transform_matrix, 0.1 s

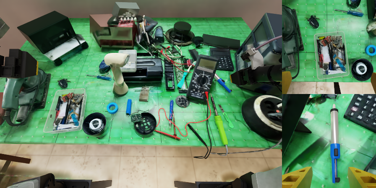R 434 -411 109, 58 26 -77, 39 -92 -1, 42. L 283 339 306, 48 0 -88, -1 -100 0, 94. Camera 53 3 550, 54 2 -84, 1 -100 -1
right matrix: 0.712 0.390 0.584 0.434 0.294 -0.921 0.257 -0.411 0.638 -0.011 -0.770 0.109; gripper: 0.042
left matrix: 0.875 -0.006 0.483 0.283 -0.005 -1.000 -0.005 0.339 0.483 0.002 -0.875 0.306; gripper: 0.094

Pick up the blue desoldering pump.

right matrix: 0.716 0.388 0.581 0.448 0.292 -0.922 0.256 -0.414 0.634 -0.014 -0.773 0.081
